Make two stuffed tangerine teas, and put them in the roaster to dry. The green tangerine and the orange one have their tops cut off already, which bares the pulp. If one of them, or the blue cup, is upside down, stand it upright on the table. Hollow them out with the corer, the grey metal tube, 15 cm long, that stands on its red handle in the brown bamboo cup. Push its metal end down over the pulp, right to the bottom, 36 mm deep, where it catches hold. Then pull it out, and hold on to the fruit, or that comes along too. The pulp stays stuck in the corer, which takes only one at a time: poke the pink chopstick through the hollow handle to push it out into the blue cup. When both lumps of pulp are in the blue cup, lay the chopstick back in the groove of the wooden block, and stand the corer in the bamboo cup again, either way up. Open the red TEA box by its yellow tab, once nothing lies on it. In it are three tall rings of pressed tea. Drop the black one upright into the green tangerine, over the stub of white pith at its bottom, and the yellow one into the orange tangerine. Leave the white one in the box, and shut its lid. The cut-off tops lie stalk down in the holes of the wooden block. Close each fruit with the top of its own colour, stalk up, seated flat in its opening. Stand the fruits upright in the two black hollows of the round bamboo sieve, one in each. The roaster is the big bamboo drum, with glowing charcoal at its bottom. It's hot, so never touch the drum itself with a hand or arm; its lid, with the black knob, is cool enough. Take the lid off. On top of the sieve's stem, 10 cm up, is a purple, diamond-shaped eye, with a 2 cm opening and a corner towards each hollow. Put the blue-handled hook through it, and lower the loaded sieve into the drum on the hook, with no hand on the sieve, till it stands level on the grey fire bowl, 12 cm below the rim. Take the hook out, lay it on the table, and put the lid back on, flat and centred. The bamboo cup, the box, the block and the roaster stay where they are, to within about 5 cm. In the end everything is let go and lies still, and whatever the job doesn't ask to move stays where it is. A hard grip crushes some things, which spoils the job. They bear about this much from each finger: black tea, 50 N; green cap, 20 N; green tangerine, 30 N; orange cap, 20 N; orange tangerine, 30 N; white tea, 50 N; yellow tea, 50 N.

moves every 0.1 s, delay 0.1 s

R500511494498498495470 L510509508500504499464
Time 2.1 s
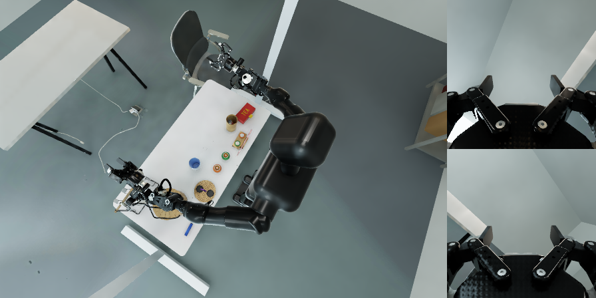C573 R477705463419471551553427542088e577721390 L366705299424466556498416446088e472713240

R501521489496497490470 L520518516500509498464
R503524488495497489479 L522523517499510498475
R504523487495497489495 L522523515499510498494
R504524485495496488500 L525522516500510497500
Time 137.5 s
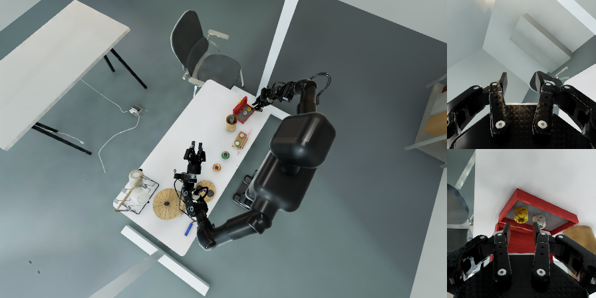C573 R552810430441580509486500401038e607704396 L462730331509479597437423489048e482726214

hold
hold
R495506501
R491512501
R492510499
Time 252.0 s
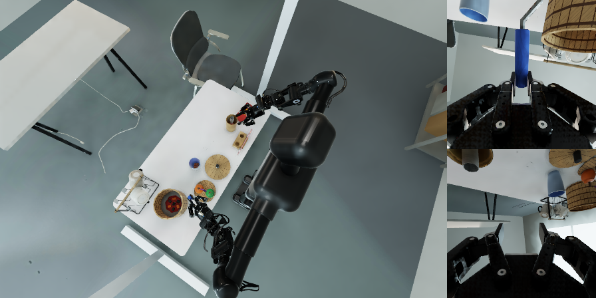C573 R517756376416550479519491402057e621684391 L450763262434533568566482573020e501693181

L504495512497507509490
L502504506499502504490
L502508504
L501508503500501501490e510515495
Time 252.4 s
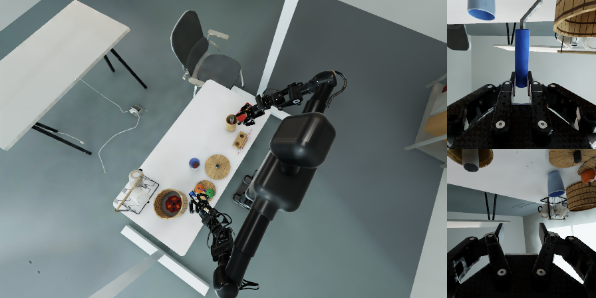C573 R517756376416550479519491402057e621684391 L453761267438528573574491567020e501696181

L501507503e512516495
L504512499498500500490
L504510502
L500506501
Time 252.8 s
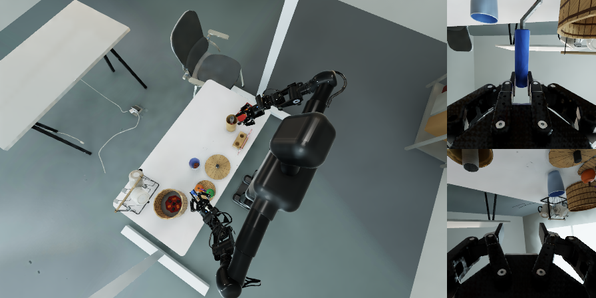C573 R517756376416550479519491402057e621684391 L454763269439527574576493565020e504701180

L500503500
Le506504498
Le506504498
L501503498
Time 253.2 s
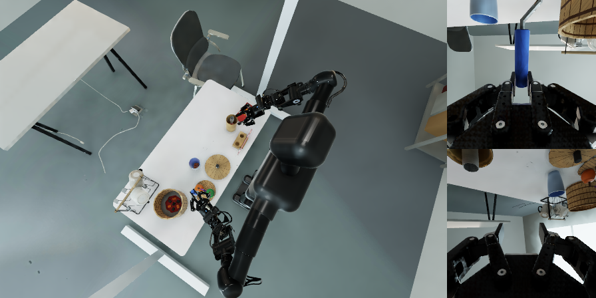C573 R517756376416550479519491402057e621684391 L454764269438527574576494565020e505703179

L500502499
L498499499
hold
hold
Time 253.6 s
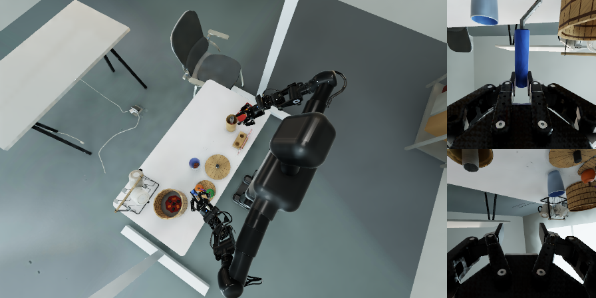C573 R517756376416550479519491402057e621684391 L454764269438527574575493565020e506703179

hold
hold
hold
L502507504500498500490
L505514508499497500490
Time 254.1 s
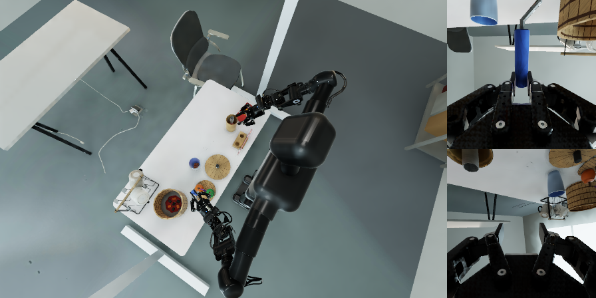C573 R517756376416550479519491402057e621684391 L454765269438528573575494566020e506704179

L507511512
L506505513501498499490
L506500513e512518500
L507498513e513516500
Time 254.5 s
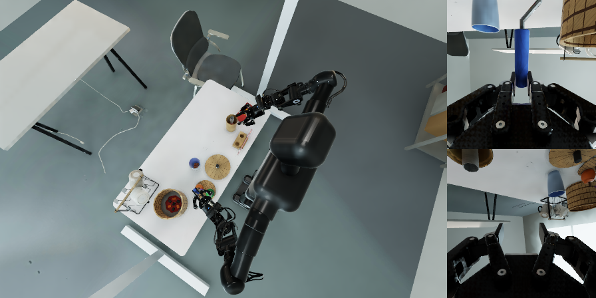C573 R517756376416550479519491402057e621684391 L456769273436529571573495568020e508711180

L508498510
L507495510
L505492510
L504491510
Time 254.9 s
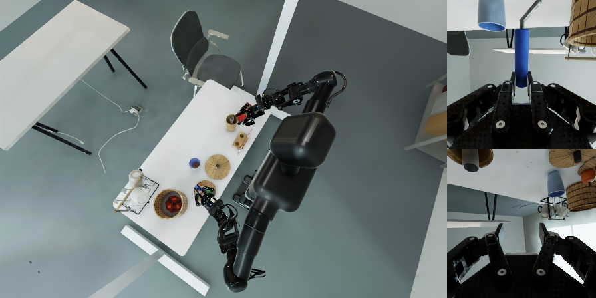C573 R517756376416550479519491402057e621684391 L458768276436529571573494568020e511715180

L503489507
L502487505e505499498
L501486502e505496497
L502486502
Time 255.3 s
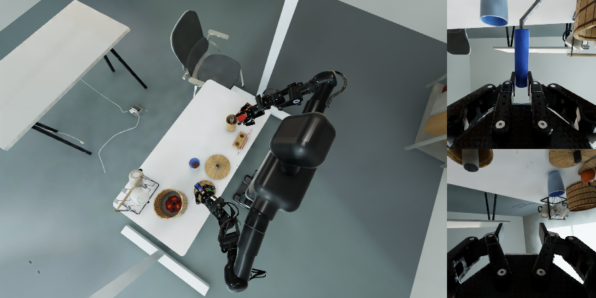C573 R517756376416550479519491402057e621684391 L459764278436529571573494568020e512714179

L501485502
L500483501
L500488501
L501494502
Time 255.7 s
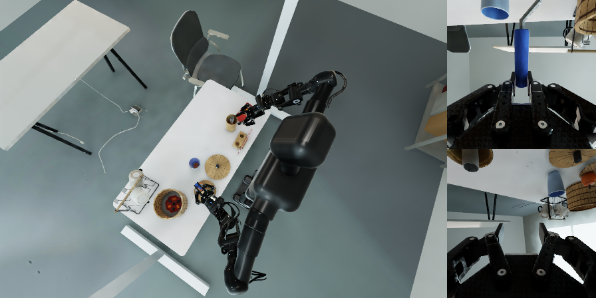C573 R517756376416550479519491402057e621684391 L459759278436529571573494569020e512711179

L500497502
L500497502
L500496502
L500496502
L500497502
L500498501
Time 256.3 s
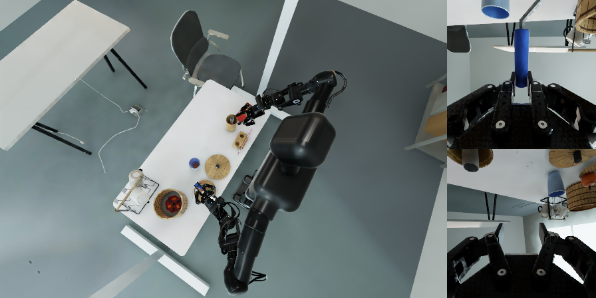C573 R517756376416550479519491402057e621684391 L460759278436529571573494568020e511711178

hold
hold
hold
hold
L492484503505503502490
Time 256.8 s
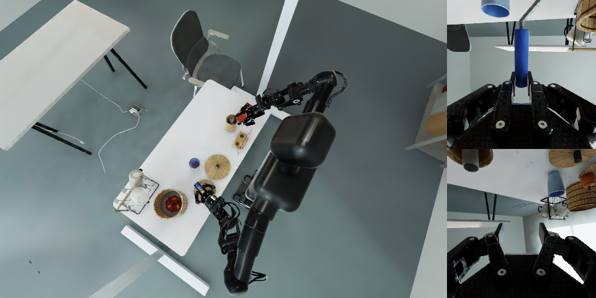C573 R517756376416550479519491402057e621684391 L459759279436529571573494568020e511710178

L484469505510506503490
L481463505509506504490
L483464504508505504490
L485462506508504504490
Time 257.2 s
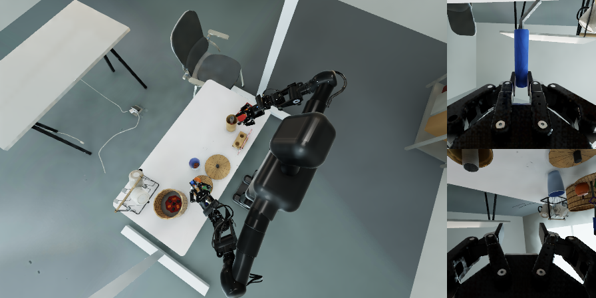C573 R517756376416550479519491402057e621684391 L454746281440517578577487562020e508704179

L485462506507503503490
L485461506506502503490e499492500
L483461505506501503490e501496499
L481469499504498502490
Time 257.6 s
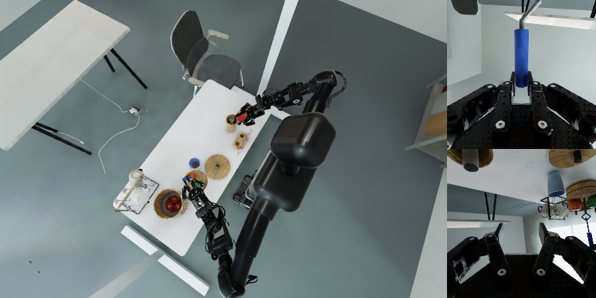C573 R517756376416550479519491402057e621684391 L448730284443505582580483557020e506699179

L476472494502496502490
L473477487499493503490
L472482482497491503490e501488500
L481492486497493501490e505498498
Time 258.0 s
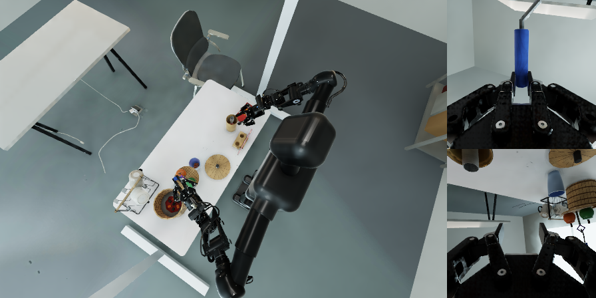C573 R517756376416550479519491402057e621684391 L438718281437501577576484563020e505694179

L482499482497492500490
L477499476496490500490
L481499481496492500490
L482502479495492500490e506502497
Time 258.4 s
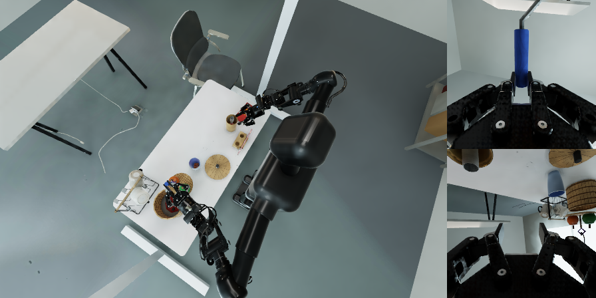C573 R517756376416550479519491402057e621684391 L430715274428502569569488572020e506691179

L478501474494490500490e508505496
L481500476497491500490
L483502476496491499490
L481501473495490499490
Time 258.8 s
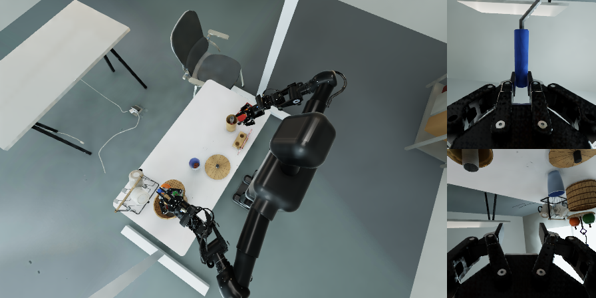C573 R517756376416550479519491402057e621684391 L422714266420506560560493580020e508692178

L484501477496492500490
L487504480496493499490
L488504482496493500490
L490504484497494500490
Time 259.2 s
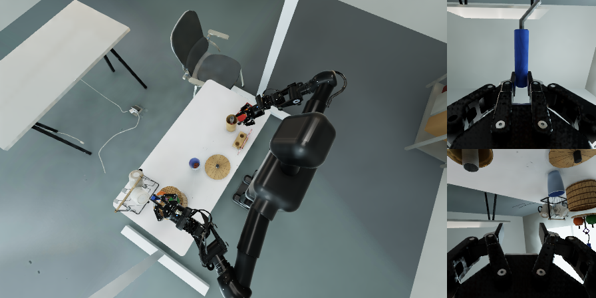C573 R517756376416550479519491402057e621684391 L416715258414509551551497586020e509692177

L492503488498496500490
L494502491498497500490
L496505495
L498507498
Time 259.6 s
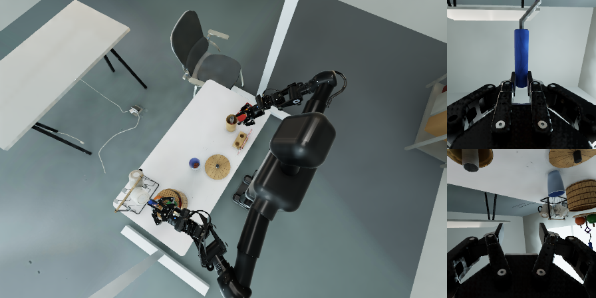C573 R517756376416550479519491402057e621684391 L414716253412511546546499589020e509692177

L498506499e498503501
L498505499e498503501
L497505498
L498504498
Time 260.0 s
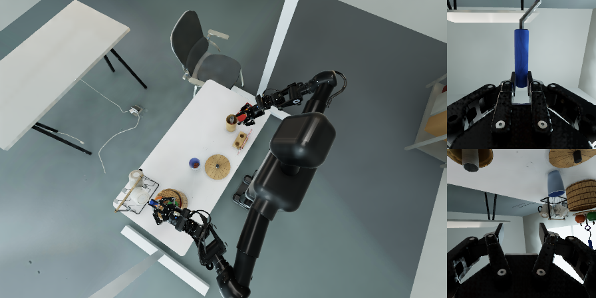C573 R517756376416550479519491402057e621684391 L414719253412511546546500589020e508692178

L498501499
L498499499
L498499499
L498499499
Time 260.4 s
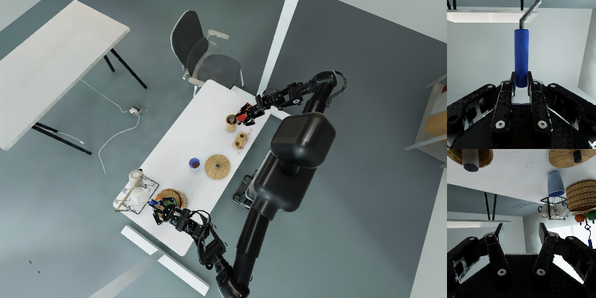C573 R517756376416550479519491402057e621684391 L414720253412511546546500589020e508692178

L499499499
L499499499
hold
hold
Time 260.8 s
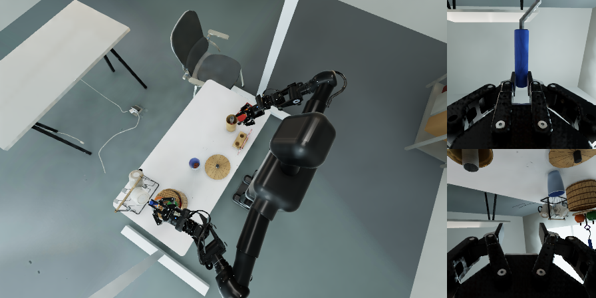C573 R517756376416550479519491402057e621684391 L413720253412510545546500589020e507692178

hold
L499506499
L499511500
L499512501
L499509502500501501490
L499512501
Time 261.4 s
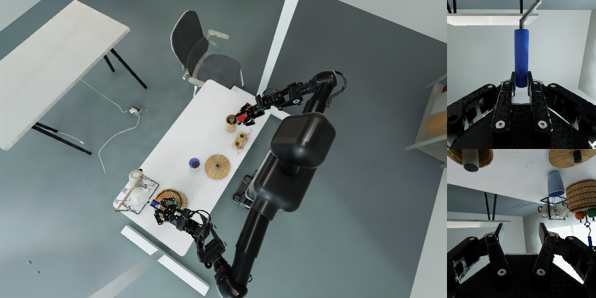C573 R517756376416550479519491402057e621684391 L413725253412512545546501589020e506693179

L499516501
L499522501
L499526502
L499529501
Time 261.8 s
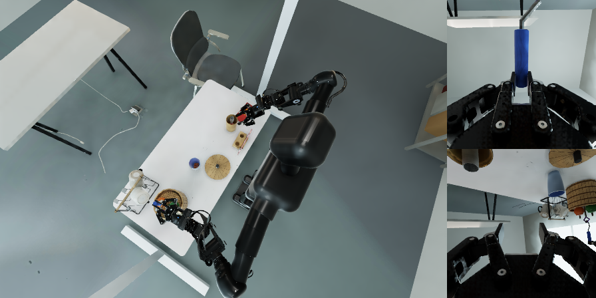C573 R517756376416550479519491402057e621684391 L413734253412512546546502589020e506701179

L499529502
L500530501
L500527502
L500517502
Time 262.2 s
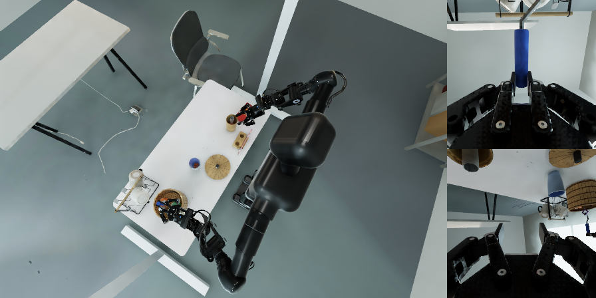C573 R517756376416550479519491402057e621684391 L413746253412512546546502589020e508712180

L500513502
L500513502
L500515501
L500509502
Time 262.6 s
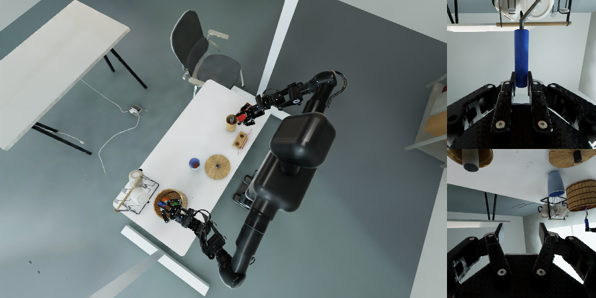C573 R517756376416550479519491402057e621684391 L413753253412512545546501589020e508718182

L501507502
L501506502e506511503
L501507502e506512503
L501508501
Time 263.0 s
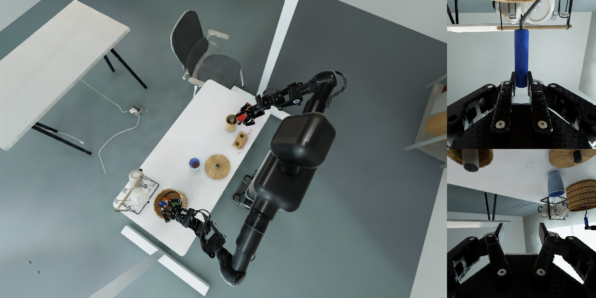C573 R517756376416550479519491402057e621684391 L413755253412511546546501589020e509721183

L501509501
L501508502
L501507501
L501505501
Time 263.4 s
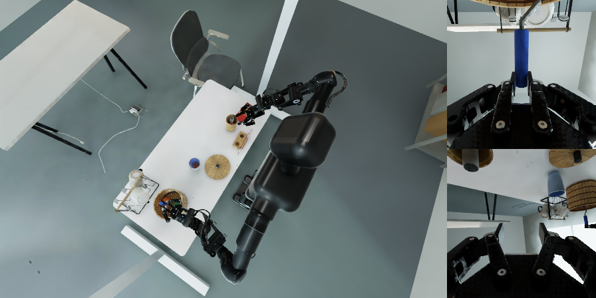C573 R517756376416550479519491402057e621684391 L413758253412510545546501589020e510724184

L501503502
L502503502
L502503501
L502503501
L502502501
L501502501
hold
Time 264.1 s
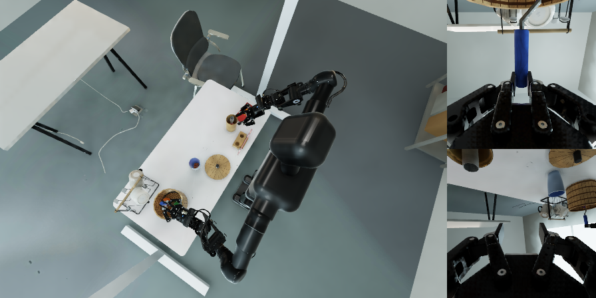C573 R517756376416550479519491402057e621684391 L413758253412511546546501589020e510724184

hold
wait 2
L499503495
L498506491
L498507487
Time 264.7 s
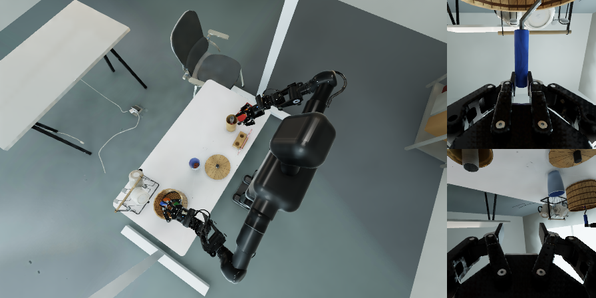C573 R517756376416550479519491402057e621684391 L413759252412511546546500589020e510724184

L498506486
L497501484
L496497482e508499496
L497479488e507490492
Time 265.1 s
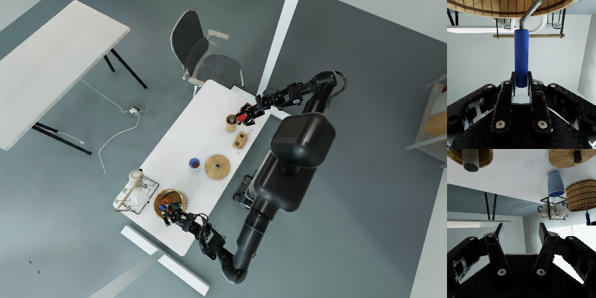C573 R517756376416550479519491402057e621684391 L412761247412511546546500589020e511723183

L500468495
L502459503500501499490
L503460505499502498490
L509477519496503491490
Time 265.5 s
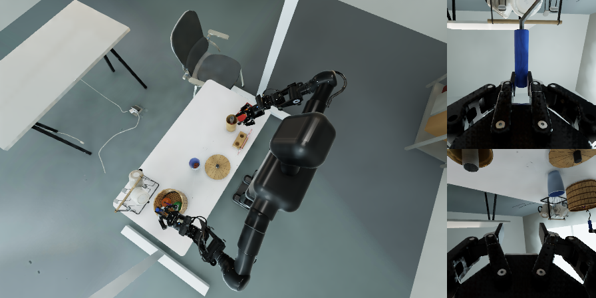C573 R517756376416550479519491402057e621684391 L411748245412512545546498589020e512715180

L513495531494504485490
L510497526496504490490
L510495525497504491490
L515502528496504486490
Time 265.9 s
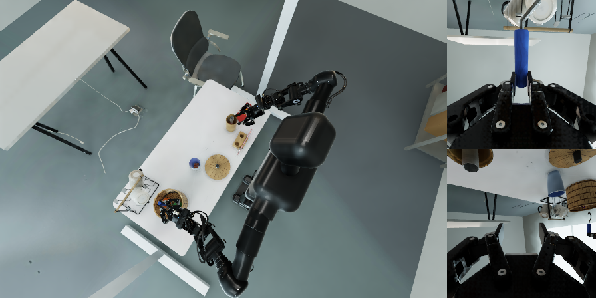C573 R517756376416550479519491402057e621684391 L416747255418532547548495588020e507706179

L511497524497504491490
L512499521497504491490
L518507524496504486490
L513501520498504491490
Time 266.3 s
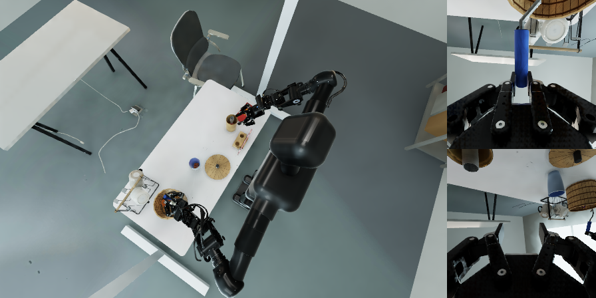C573 R517756376416550479519491402057e621684391 L422749262427548548551491586020e503704180

L511503518498504492490
L518515518496504487490
L513509516498503491490
L510510515498503492490
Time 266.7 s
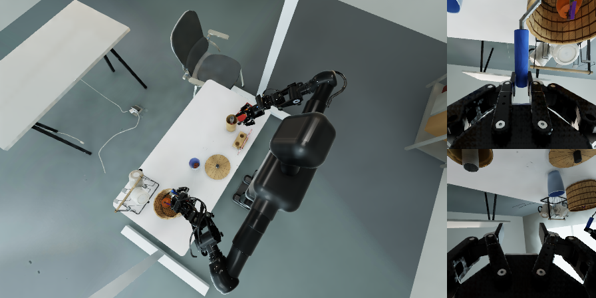C573 R517756376416550479519491402057e621684391 L429754269439562549553487584020e499705183

L514522513496504488490e485506511
L511518513498503490490e486503510
L508516511497503491490
L511524512496504489490
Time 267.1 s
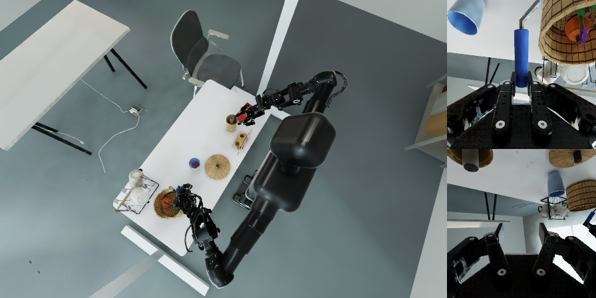C573 R517756376416550479519491402057e621684391 L435763273452574547554483582020e494708187

L510523513497503490490
L510523513497503489490e485506516
L512527512496503488490e483503518
L508522511496503491490
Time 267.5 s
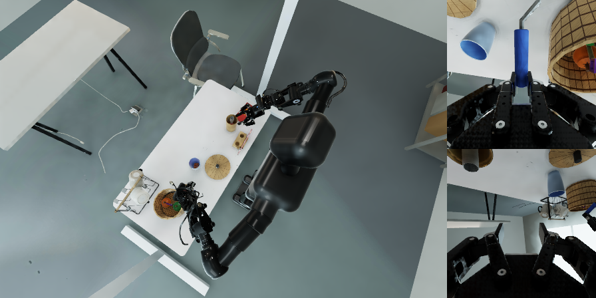C573 R517756376416550479519491402057e621684391 L441775277468584544555479581020e489713193

L509523512496503490490
L513528512495503488490
L512526512496503489490e483500521
L513525512496503489490e482496523
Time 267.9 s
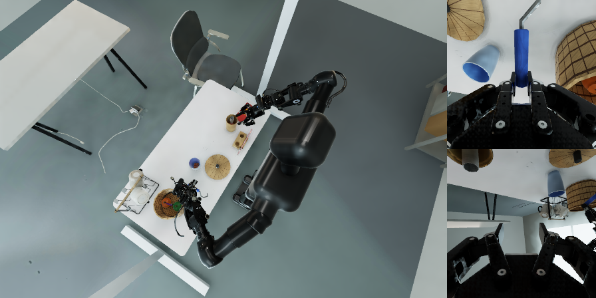C573 R517756376416550479519491402057e621684391 L446787280484591538555476580020e484717202

L508523510494503490490
L509523512495503490490
L514525513495503490490
L517528512494503489490e487502532
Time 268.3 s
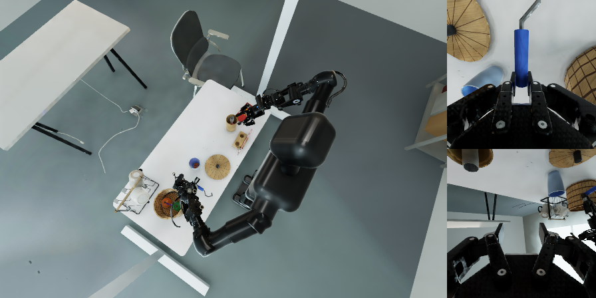C573 R517756376416550479519491402057e621684391 L451798283500595530554475580020e479718211

L517527511495503489490e487498532
L505522510497502494490
L503523508498501496490
L506519504498501497490
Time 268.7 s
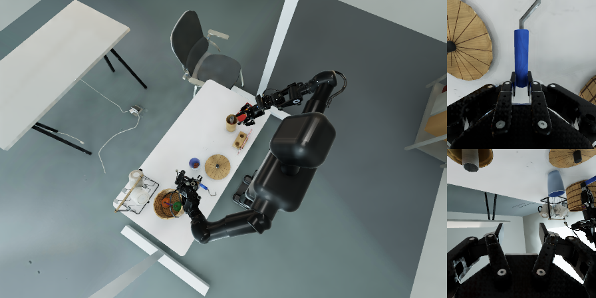C573 R517756376416550479519491402057e621684391 L457809285513596523553474580020e476720222

L504517502e496498513
L502516501e495495511
L496511502
L497509503
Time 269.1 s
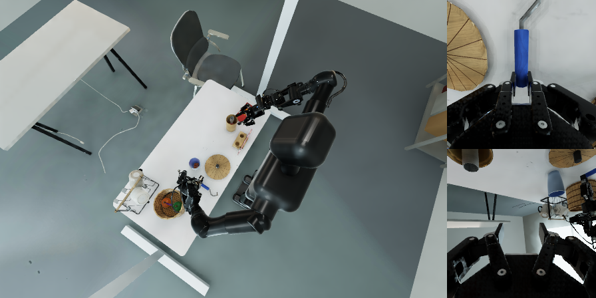C573 R517756376416550479519491402057e621684391 L458817286516596521553474580020e475721227

L499506501
L500506500
L500507500e497496506
L501508499e497495507
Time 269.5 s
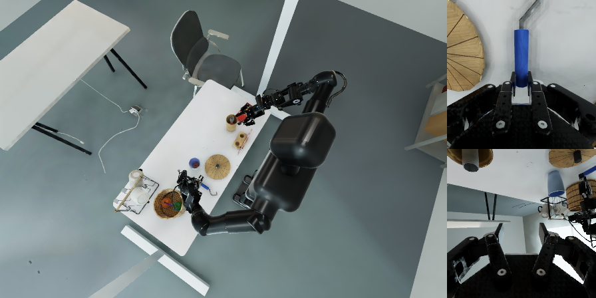C573 R517756376416550479519491402057e621684391 L458819286516596521553474580020e476722229

L497505501
L497504502
L499504501
L500503500500500500526
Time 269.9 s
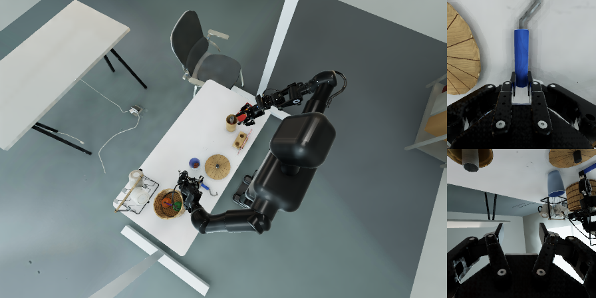C573 R517756376416550479519491402057e621684391 L458822286515596522553474580020e475721231

L500502500500500500526
L500501500500500500519
hold
hold
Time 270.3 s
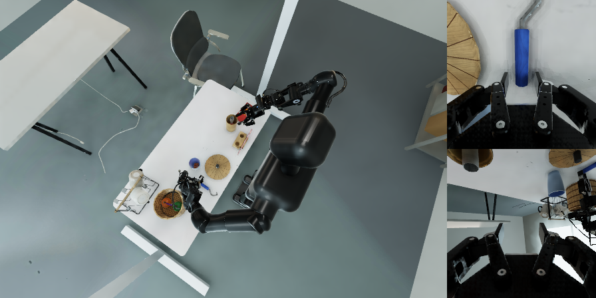C573 R517756376416550479519491402057e621684391 L458822287515596522553473580044e475721231

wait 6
L498485496
L496471493
L496467499503503504512
L502473506505507507511
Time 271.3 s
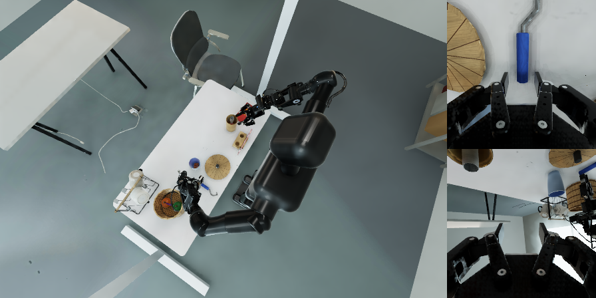C573 R517756376416550479519491402057e621684391 L458816285515596522554473580046e474718228

L511483513507510509507e498483485
L513490516508511511500e499488489
L517493517508511511500
L518494518508511511500
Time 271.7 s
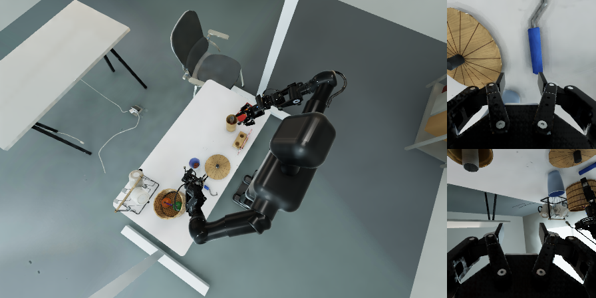C573 R517756376416550479519491402057e621684391 L462810291506595530568474568055e473713222

L522497515508511511500
L522498515508511511500
L523499514508511510500
L523498515508510510500
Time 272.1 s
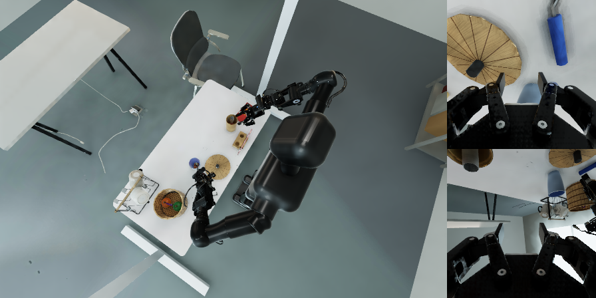C573 R517756376416550479519491402057e621684391 L470808298496591542582479553055e475714219

L524498515508510510500
L526498516508511510500
L524498514507510509500
L521498512506508507500
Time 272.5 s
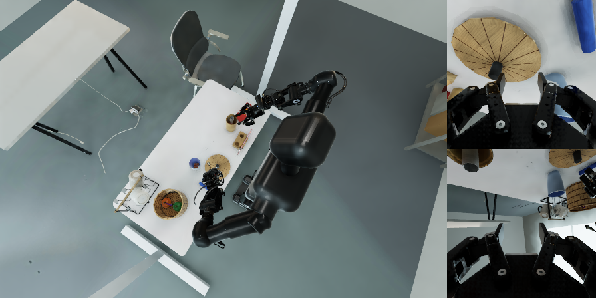C573 R517756376416550479519491402057e621684391 L479807304489584553592488538055e476717219

L516499510506506506500
L510500506503503503500
L509500504502503502500
L508498505503504503500
